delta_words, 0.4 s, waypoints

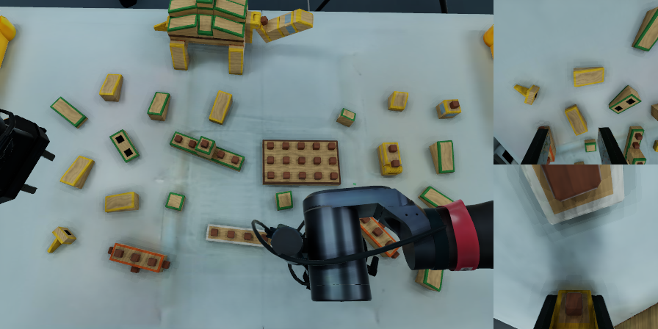R 161 604 -12, 23 97 -11, 42 0 91, 31. L -331 471 130, 0 100 0, 36 0 93, 47. Camera 623, 1 96 29, 100 -1 0

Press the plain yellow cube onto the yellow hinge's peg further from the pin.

R right 2 up 31 away 6 tipaway 3 cw 2 close 31 L right 0 open 1
